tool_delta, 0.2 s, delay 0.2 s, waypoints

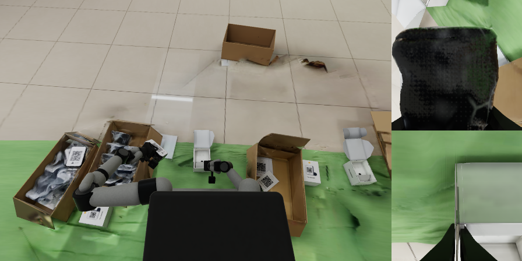R 80 1329 483, -5 93 37, -100 -5 0, 4. L -262 1117 495, 42 81 41, -64 59 -50, 48. Camera 1408, -1 87 49, 100 1 0

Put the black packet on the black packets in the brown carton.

R500500500500499500496 L456559450504477474456
